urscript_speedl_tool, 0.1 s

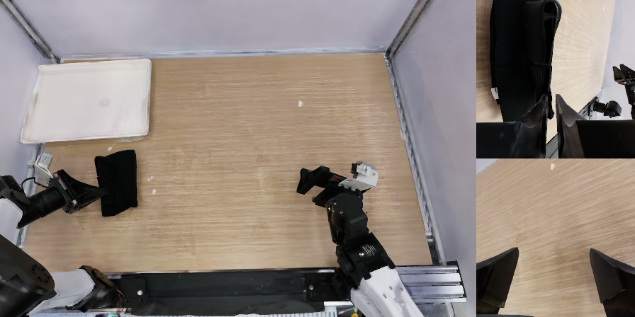R 204 799 271, 1 35 94, 90 40 -16, 93. L -377 823 244, 62 47 63, 55 -83 8, 9. Camera 918, -1 93 38, 100 1 0

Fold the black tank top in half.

speedl(in_tool([0.000, 0.000, 0.000, 0.00, 0.00, 0.00]), a=5) # right
rq_move(1) # right
speedl(in_tool([0.006, -0.068, -0.010, -0.45, 0.08, -0.26]), a=5) # left
rq_move(254) # left
